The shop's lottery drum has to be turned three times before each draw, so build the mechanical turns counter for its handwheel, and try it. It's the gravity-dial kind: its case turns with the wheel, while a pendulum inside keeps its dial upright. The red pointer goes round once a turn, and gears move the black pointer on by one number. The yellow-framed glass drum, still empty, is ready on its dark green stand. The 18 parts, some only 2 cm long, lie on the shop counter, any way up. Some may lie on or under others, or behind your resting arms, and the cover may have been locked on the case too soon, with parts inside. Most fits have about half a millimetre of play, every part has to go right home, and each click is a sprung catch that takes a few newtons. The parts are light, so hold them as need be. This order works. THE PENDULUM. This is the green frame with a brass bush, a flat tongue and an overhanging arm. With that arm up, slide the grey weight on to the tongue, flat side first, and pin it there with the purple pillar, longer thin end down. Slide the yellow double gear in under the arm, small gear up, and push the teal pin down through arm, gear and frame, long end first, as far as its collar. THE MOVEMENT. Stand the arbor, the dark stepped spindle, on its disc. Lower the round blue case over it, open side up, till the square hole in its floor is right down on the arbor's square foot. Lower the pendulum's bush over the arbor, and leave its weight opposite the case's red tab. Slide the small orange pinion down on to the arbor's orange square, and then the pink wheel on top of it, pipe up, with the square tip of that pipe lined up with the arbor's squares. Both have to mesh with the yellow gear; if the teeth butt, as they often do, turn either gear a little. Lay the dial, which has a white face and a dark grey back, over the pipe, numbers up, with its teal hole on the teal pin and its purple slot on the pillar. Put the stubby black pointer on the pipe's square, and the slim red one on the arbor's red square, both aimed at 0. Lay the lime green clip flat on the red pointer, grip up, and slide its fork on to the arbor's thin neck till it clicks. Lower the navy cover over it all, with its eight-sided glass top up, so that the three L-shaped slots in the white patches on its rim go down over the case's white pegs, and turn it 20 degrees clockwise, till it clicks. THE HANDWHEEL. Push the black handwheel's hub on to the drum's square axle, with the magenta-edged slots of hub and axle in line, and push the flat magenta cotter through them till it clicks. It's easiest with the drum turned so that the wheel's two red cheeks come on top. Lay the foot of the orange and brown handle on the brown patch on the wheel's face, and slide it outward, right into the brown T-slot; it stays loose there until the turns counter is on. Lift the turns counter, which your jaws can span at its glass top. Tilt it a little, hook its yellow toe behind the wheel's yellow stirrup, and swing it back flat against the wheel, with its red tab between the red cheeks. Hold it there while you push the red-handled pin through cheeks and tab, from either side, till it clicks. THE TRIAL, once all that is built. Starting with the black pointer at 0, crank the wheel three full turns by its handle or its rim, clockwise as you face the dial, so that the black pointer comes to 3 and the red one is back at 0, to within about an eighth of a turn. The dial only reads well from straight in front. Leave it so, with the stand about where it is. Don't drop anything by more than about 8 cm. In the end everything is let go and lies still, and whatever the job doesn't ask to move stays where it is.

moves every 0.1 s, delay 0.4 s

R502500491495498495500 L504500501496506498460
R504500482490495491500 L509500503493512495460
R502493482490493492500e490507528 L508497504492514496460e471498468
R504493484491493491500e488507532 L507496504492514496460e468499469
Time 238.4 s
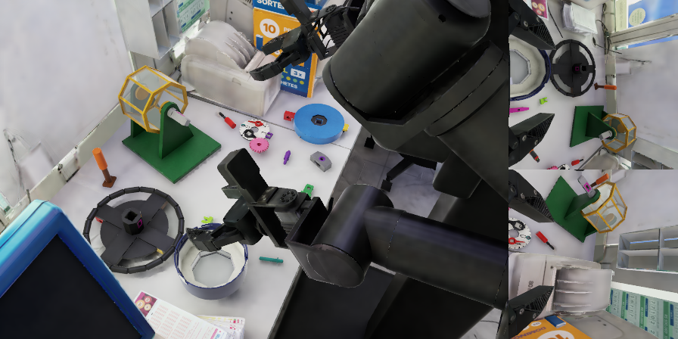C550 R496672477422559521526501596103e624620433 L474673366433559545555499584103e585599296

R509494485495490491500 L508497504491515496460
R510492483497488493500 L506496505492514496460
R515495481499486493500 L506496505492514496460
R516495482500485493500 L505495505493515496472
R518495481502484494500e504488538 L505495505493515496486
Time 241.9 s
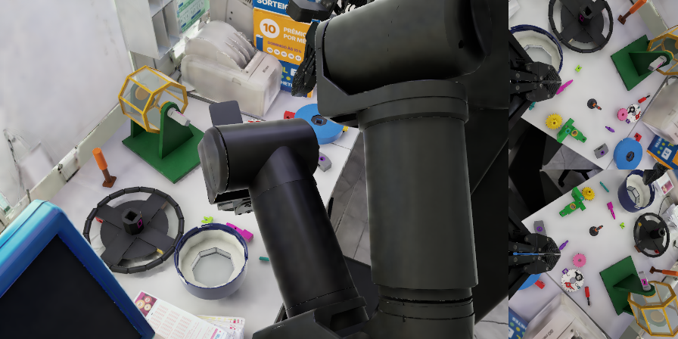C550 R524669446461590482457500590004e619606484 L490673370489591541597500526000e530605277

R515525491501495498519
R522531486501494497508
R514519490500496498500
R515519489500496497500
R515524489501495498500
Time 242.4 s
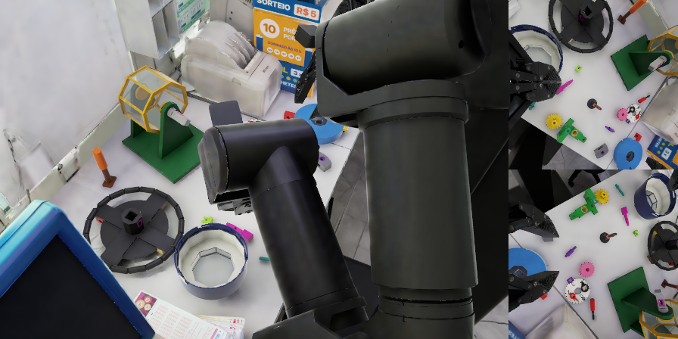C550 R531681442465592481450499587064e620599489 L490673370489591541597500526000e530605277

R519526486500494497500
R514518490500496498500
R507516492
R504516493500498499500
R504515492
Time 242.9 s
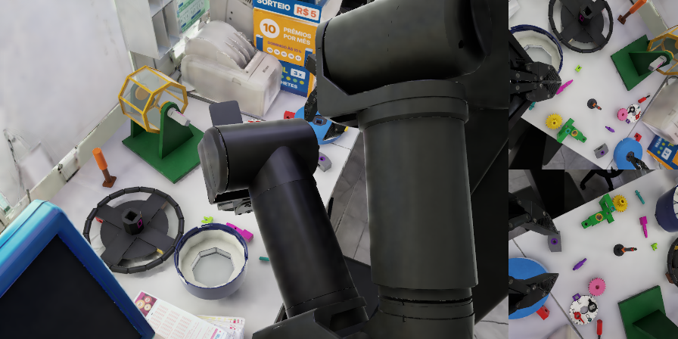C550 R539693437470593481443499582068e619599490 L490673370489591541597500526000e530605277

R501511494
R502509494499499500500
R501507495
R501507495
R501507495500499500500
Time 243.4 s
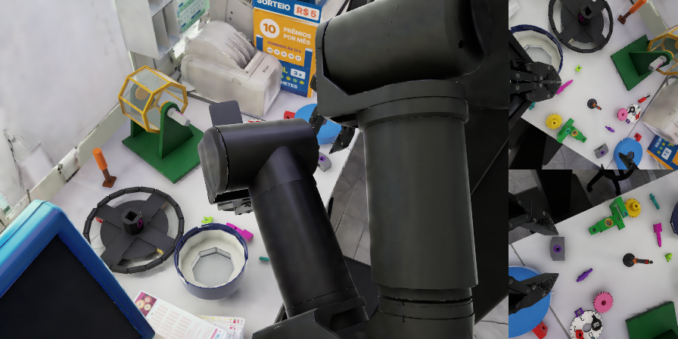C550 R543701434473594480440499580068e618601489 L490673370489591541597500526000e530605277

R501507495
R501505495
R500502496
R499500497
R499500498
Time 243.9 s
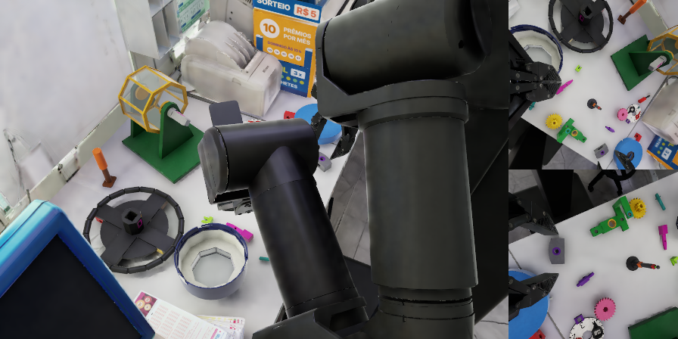C550 R544705433473594480439499579068e617603488 L490673370489591541597500526000e530605277

hold
R500500498
R500500498
hold
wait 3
R499502499
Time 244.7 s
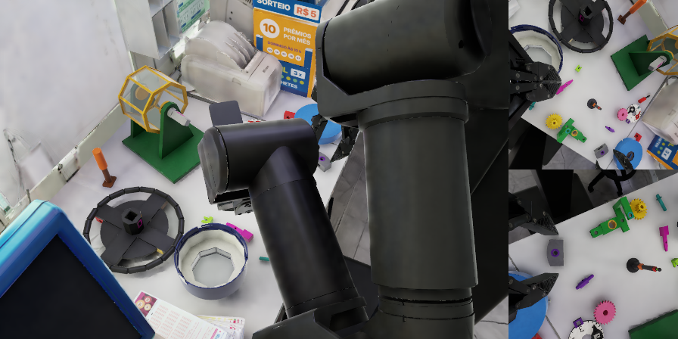C550 R544706432473594480439499579068e617603487 L490673370489591541597500526000e530605277

R498505498
R497507498500499500500
R498505499
R498504499
R497505499
R497506498
R498505499
R498505499
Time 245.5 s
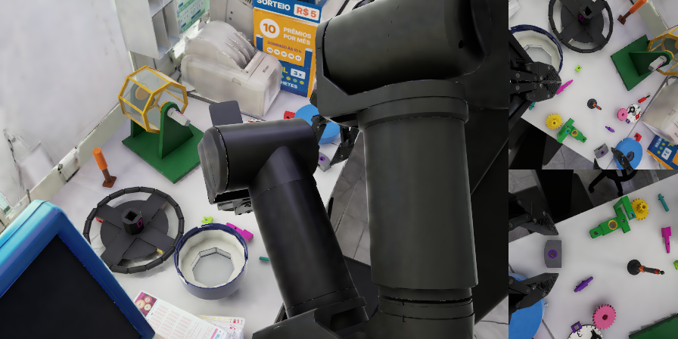C550 R543709431473594480438500578068e616605486 L490673370489591541597500526000e530605277

R497506499
R497506499
R498504499
R498502500499500500475
R499500500499500500475
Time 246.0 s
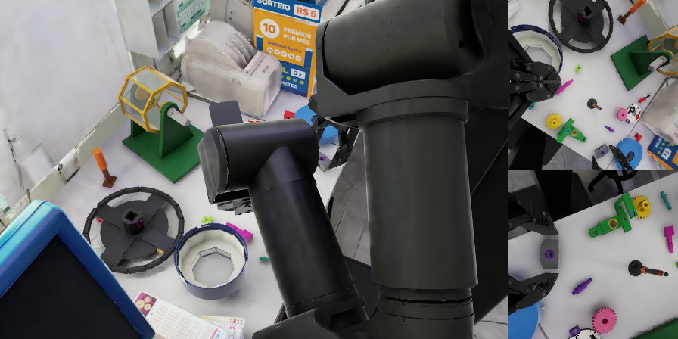C550 R542712430473594479438500578068e615607485 L490673370489591541597500526000e530605277

R499500502500500500481
R500500502501500500491
R500500502501500500490
R500500502500500500490
hold
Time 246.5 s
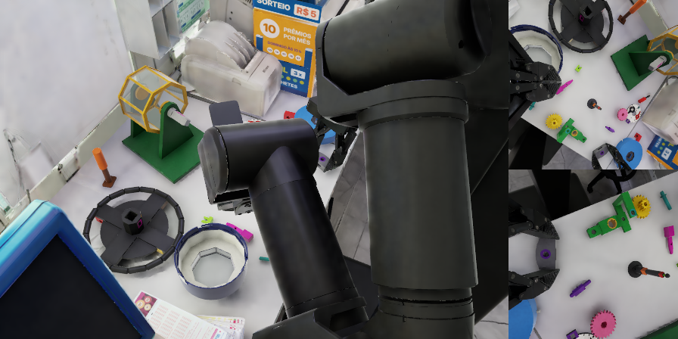C550 R542713429474594478438501578054e615608484 L490673370489591541597500526000e530605277

hold
hold
hold
R499485498500498500490 L506504503495497497530
R498470496500496500490 L512508506493494494530
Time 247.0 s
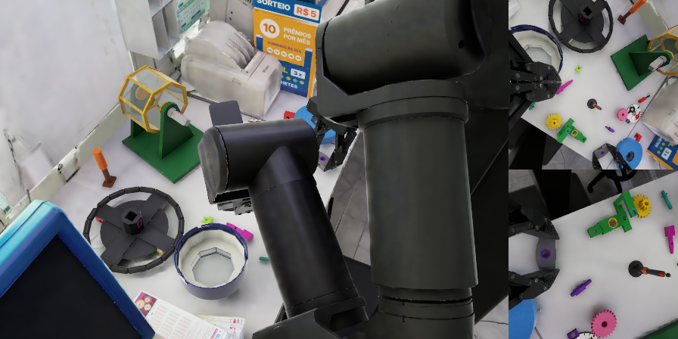C550 R542713430474594479438500578054e615607485 L490673370489591541597500526000e529606277

R495477495 L506499517498496496524
R496488497 L495499504496496499509e458497507
R497492491500493500490 L498502503491493496500e454506521
R493490482500487500490 L506506506488491492500e451508528
R490493477499484501490 L511508511486489489500e446504530
R488495475499482501490 L512510511483487488500e445500531
R490498476499482501490 L512513506481487488500e451499531
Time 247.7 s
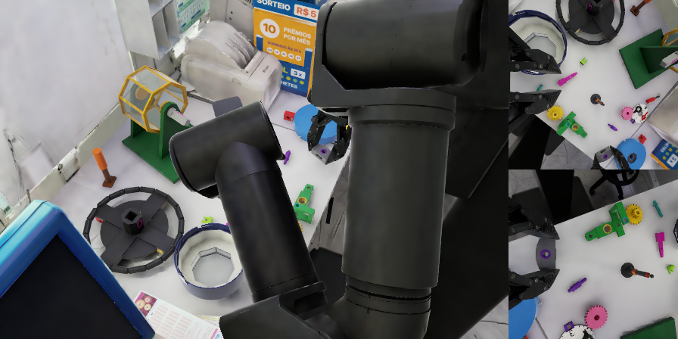C550 R542705429475594478434500575054e613606487 L495676372494594533594495533029e520611284

R489500477499483501490 L511514504481489489500e462500530
R492507482500487500490 L511512508486492491500
R493512487500491501490 L513509512489492492500
R497518492499496501490 L516510513489491491500
R500523496 L514509511489491492500
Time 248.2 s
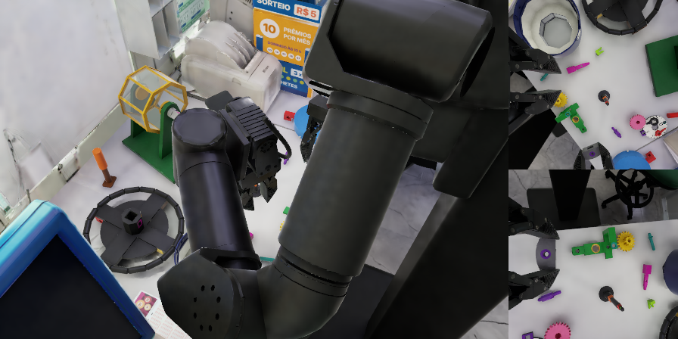C550 R538703419483594471415501553054e601610489 L503681377508599511584488552029e502612295

R501515498 L512509511489492492500
R502504496 L513509511489492491500
R500499495 L513509511489492492500
R501499496 L515510511489492492500
R501499497 L515510511489491491500
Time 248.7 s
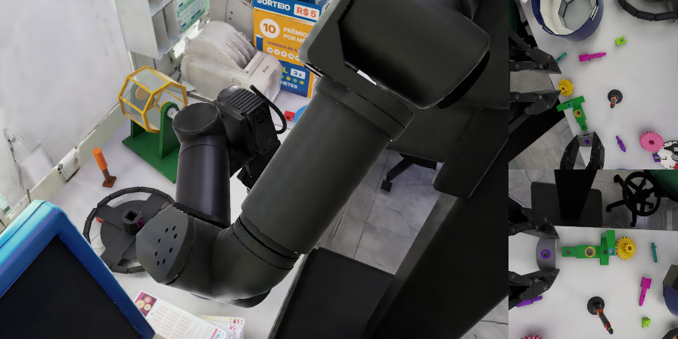C550 R536711415485594470410500544054e594613488 L511686381525597492571487569029e491613308

R501499497 L515510511489491491500e492500527
R500499497 L516510510489492491500e493500528
R500500498 L513509509490493492500
L509506507493495496500
L508507503496498498500
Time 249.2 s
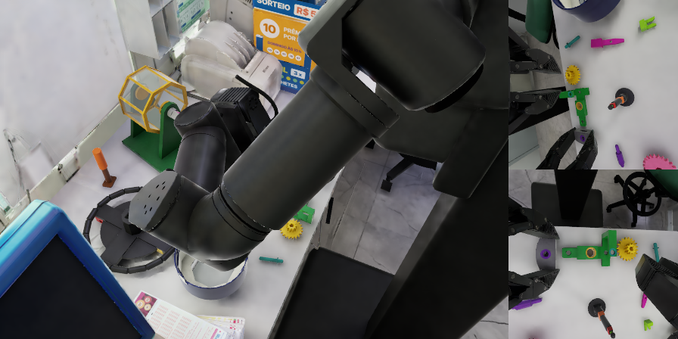C550 R536712415485594469410500544054e594613488 L518691386544587479555492583029e485613320

L510507500498499497500e492493510
L510508499498498498500e489490510
L502507498498500500500
L504505500499500499500
L506505501499499499500
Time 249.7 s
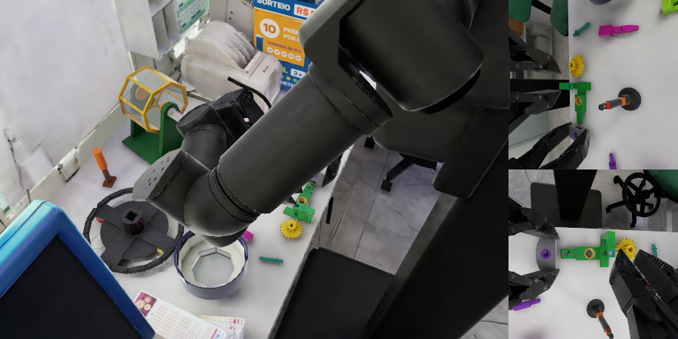C550 R536712414485594469410500544054e595613488 L524695389555579474546497589029e484614329

L508505500498499499500e495496508
L508505499e494494509
L500502499
L500500500
hold
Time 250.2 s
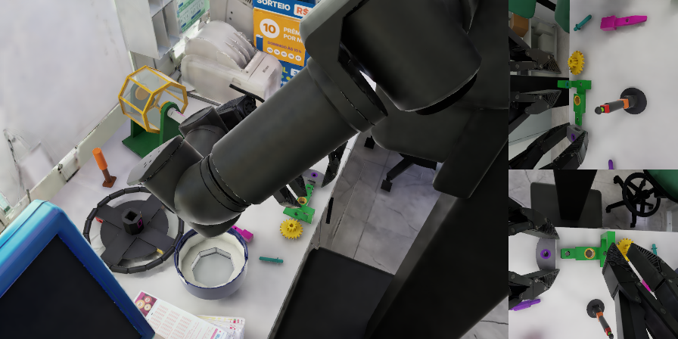C550 R536712414485594469410500544054e594613488 L527698389558577473543499590029e482612332

hold
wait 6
L502503500
L504505499
L505506497
L504504497
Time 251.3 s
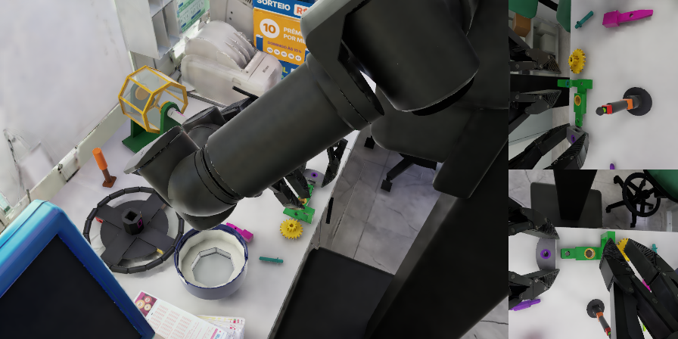C550 R536712414485594469410500544054e594613488 L528698389558577472544500590029e481611334

L504504498
L504505498e498498503
L505506497e497497504
L501505497
L502504498
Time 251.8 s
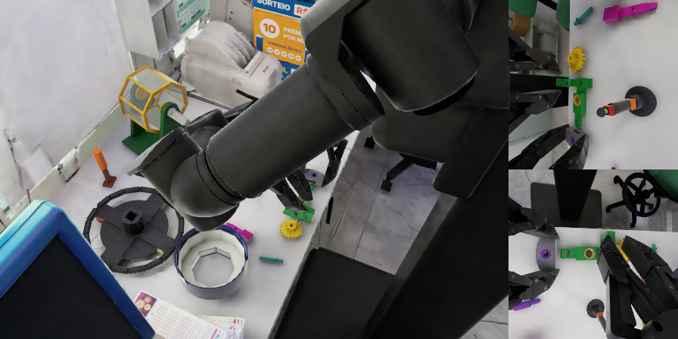C550 R536712414485594469410500544054e594613488 L529700389558577472544500590029e481611334

L503505498
L505506498
L504505498
L504505498
L504505497
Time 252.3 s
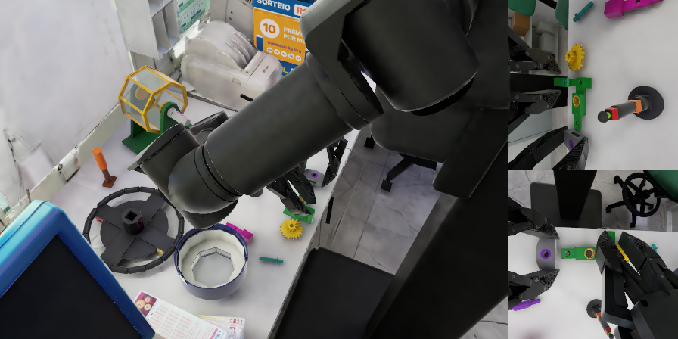C550 R536712414485594469410500544054e594613488 L532702388558577472544500590029e481611335

L505506497
L504505498
L502502498500499499478
L500501499500499499478
L499501498499500500484
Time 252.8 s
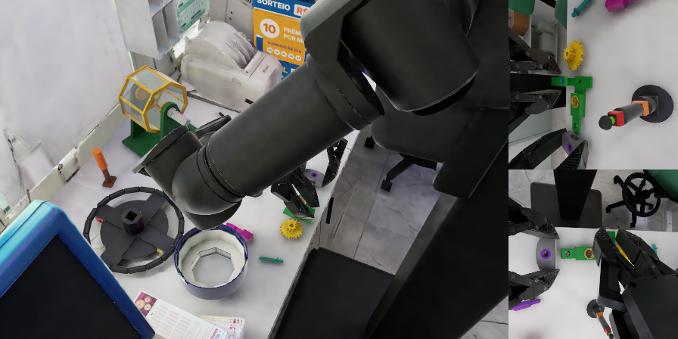C550 R536712414485594469410500544054e594613488 L534704387558577472544500590029e482612335

L499501499499500500493
L499501499500500500493
L499501499500500500493
hold
hold
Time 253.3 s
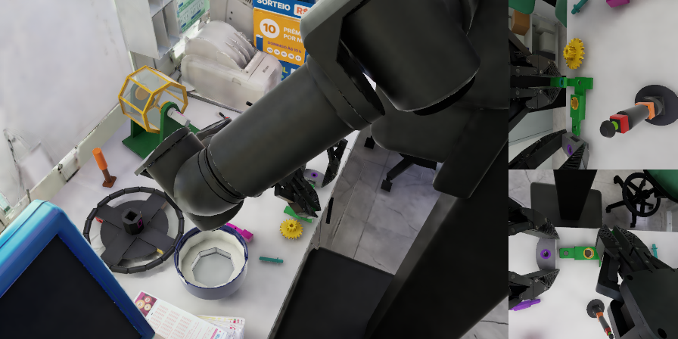C550 R536712414485594469410500544054e594613488 L535705387558576472544499590016e483613335

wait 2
R500501498
R500503497
R501504498
R501503500
R500503500
R500503500
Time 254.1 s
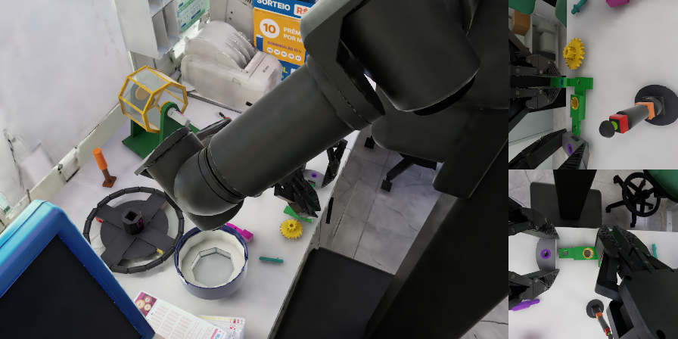C550 R536712414485594469410500544054e594613487 L535705387559576472544499590016e483613335

R500500500
R500500500
hold
hold
R499500498
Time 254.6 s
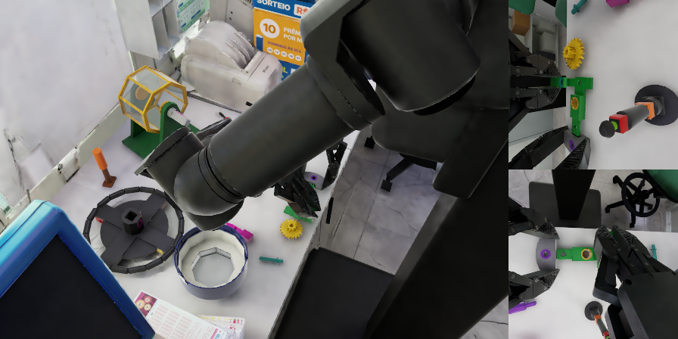C550 R536713413485594468410500544054e594614487 L535705387559576472544499590016e483613335

R497501495
R496501493
R496501492
R497501494
R497501494
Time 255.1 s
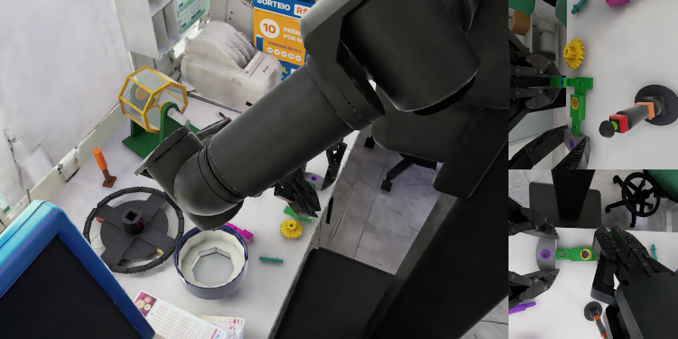C550 R536713412485594469410500544054e594615486 L535705387559576472544499590016e483613335

R497501494
R497501494
R498501496
R498501497
R498501496
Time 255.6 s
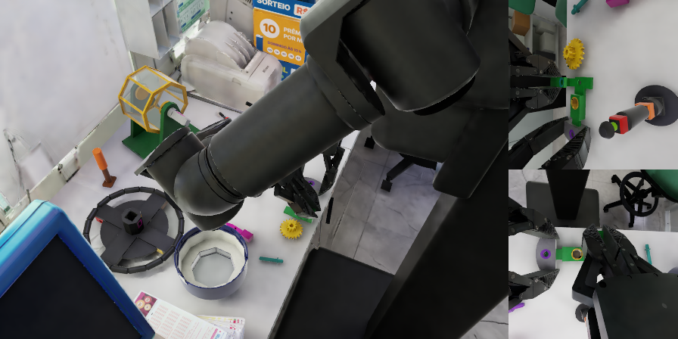C550 R534713408485594469410500544054e592617484 L535705387559576472544499590016e483613335

R498501497
R499500498
R499500498
R499501498
R499501498
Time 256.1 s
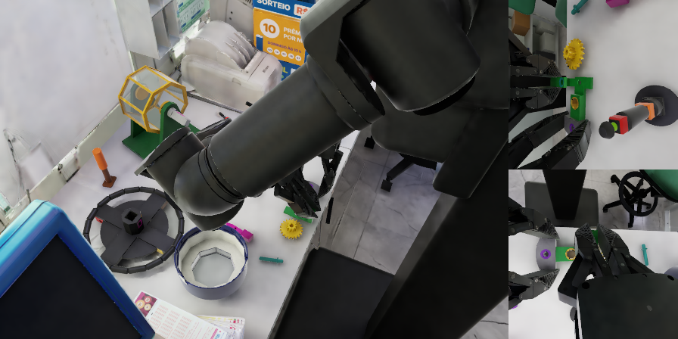C550 R533713406485594469410501544054e590619482 L535705387559576472544499590016e483613335

R499500498
R499500498
R499501498
R499501498
R499500498 L500501500500500500514
R499500498 L500501500500500500514
L501499501500500500511
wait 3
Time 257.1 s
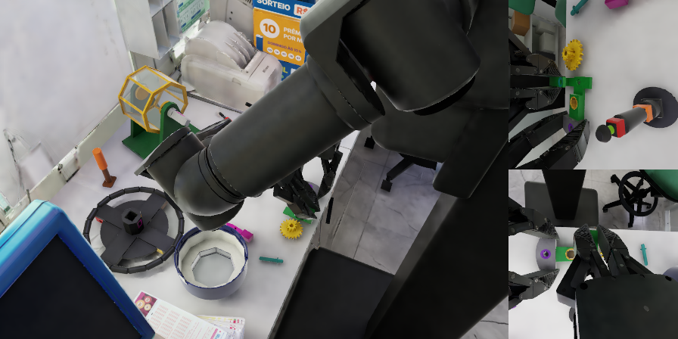C550 R533713406485594469410500544054e590619481 L534706386558576472544500590021e483613335

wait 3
L491489504
L482477508
L479479510
R500500500499500500514 L480481497
R500500500499500500514 L480480484
R501501502500500500511 L480484483
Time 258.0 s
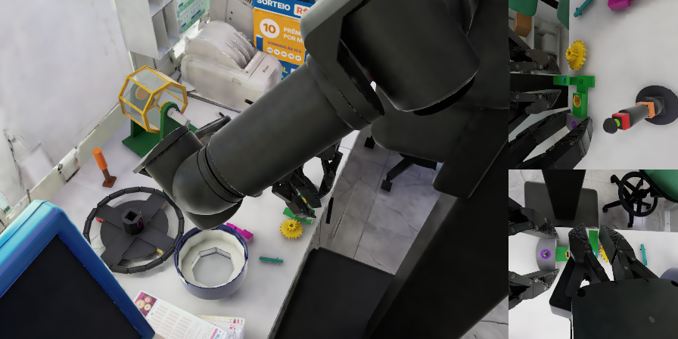C550 R533713405485594469410500544054e590619481 L533702387559576471544500590028e482612334

L482486480
L484486474
L483486470
R501490504499501500500 L489492482e492484484
R501479509497502500500 L494498494e493489497
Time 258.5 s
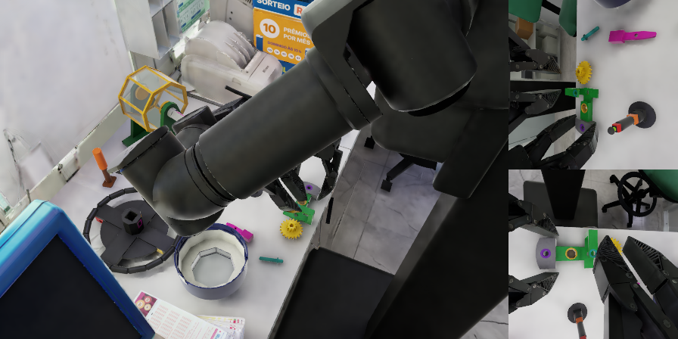C550 R532713405485594468410500544066e590619482 L525693383558576472544499590028e477606328

R494482512492507500500 L497500499
R487490513489510499500 L498500501
R482493520490510495500
R478491523490509492500
R473488526493509491500 Le495494503
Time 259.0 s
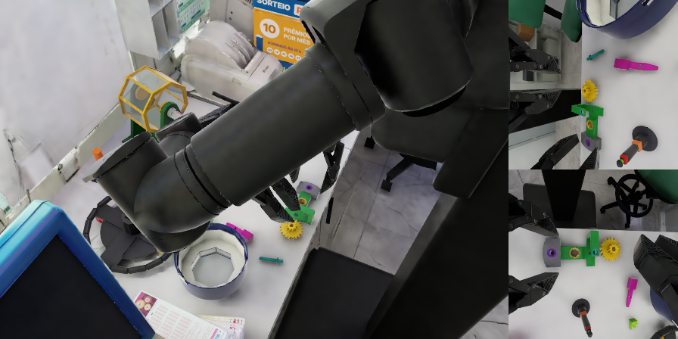C550 R532708407485592465411503546066e592616484 L520689374558576472544500590028e474600320

R473487527496508490500 Le495493503
R478488520497511493500 L497500500
R484492516498514496500 L500500500
R495496511498516496500
R498497509499517496500
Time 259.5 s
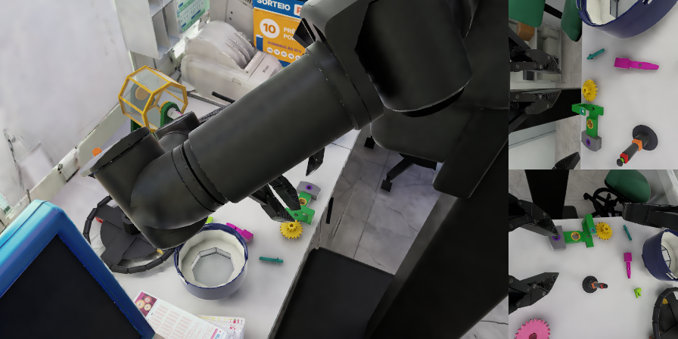C550 R526704415490587452421522557066e594612489 L521689374559576472543499590028e473599320

R501498507499518496500
R501498506499518497500
R503498506498519497500
R503498505498519497500 Le496495503
R503499506499519497500 Le496495503
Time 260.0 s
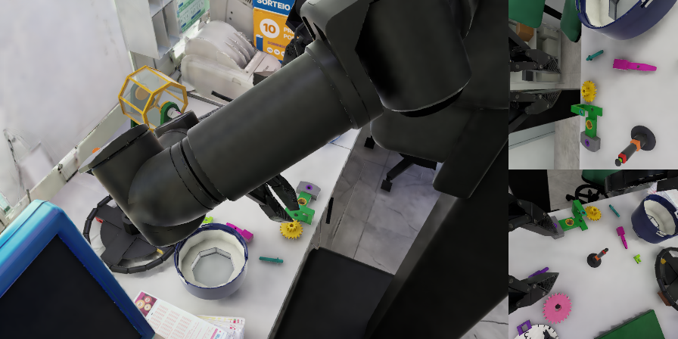C550 R520700424486587452443532575066e596614485 L520689374558576472544500590028e472598321

R503499505498518497500
R503499504497518496500
R503499505497519496500
R501498505497519496500
R502499505497519495500
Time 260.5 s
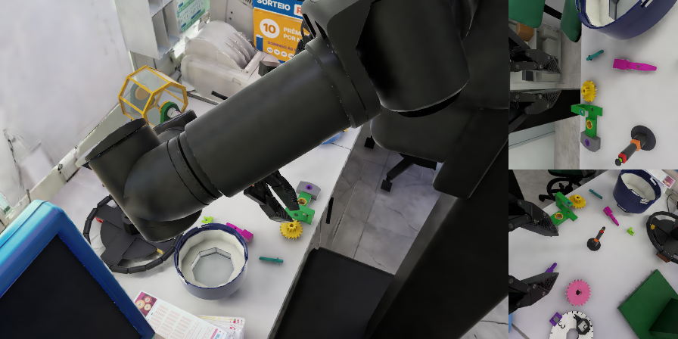C550 R520700428475587458472535589066e607619474 L520689374558576472544500590028e472597322

R501499505497518496500
R501499505496518496500e505504471
R501499505496519495500e502504472
R502501508497519494500
R502500505496518495500
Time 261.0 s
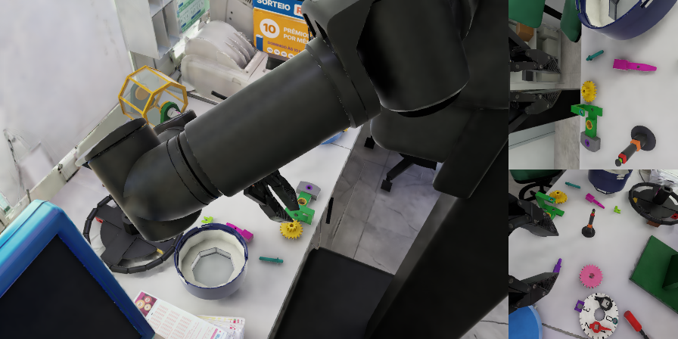C550 R522700431469588464506540592066e614624456 L520689374558576472544500590028e472597322

R501500504496518495500
R501500504496518494500e491503468
R499499503496518494500e494501479
R502502506497518493500
R502502504496518493500
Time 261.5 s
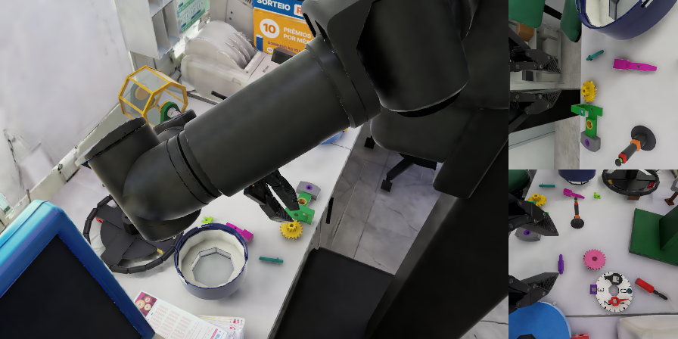C550 R522700434467589469538543582066e614626439 L520689374558576472544500590028e471597322

R502502503496518493500e509496498
R503502502496517493500e510496499
R504502501496515493500
R503501501497516492500
R500500500497517492461e506497498
